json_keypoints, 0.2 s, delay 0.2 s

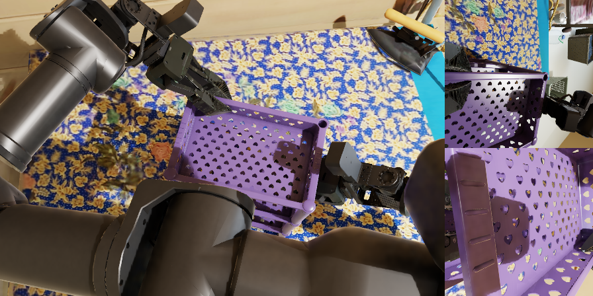R 260 153 183, 11 82 -56, 99 -14 -1, 18. L 326 268 303, -12 -77 -63, -98 -1 20, 11. Camera -23 197 1030, 34 7 -94, 24 -97 1
{"right": {"points": [247.3, 54.3, 249.8, 241.9, 155.8, 183.2, 279.1, 150.6, 183.0]}, "left": {"points": [340.3, 360.5, 378.5, 310.8, 267.9, 306.3, 341.7, 268.3, 300.1]}}

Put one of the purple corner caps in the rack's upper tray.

{"right": {"points": [247.6, 54.8, 248.9, 235.5, 156.9, 181.7, 287.2, 149.8, 181.8]}, "left": {"points": [340.2, 360.3, 378.5, 316.3, 267.9, 305.2, 335.9, 268.1, 301.2]}}
